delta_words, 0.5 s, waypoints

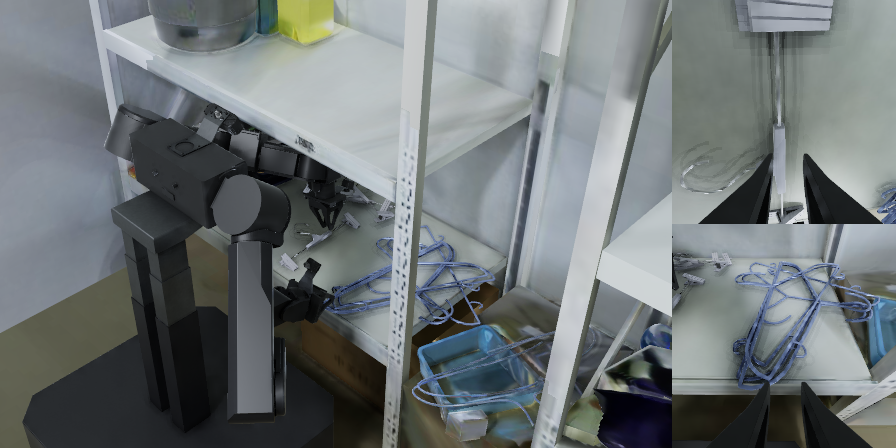R -22 1298 1485, 64 41 65, 72 0 -70, 23. L -23 1364 1861, 6 98 -18, 73 -17 -66, 23. Camera 1410, 0 59 81, 100 0 0

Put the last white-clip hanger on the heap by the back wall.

R right 0 tipaway 0 open 1 L left 2 down 31 away 5 ccw 1 open 1
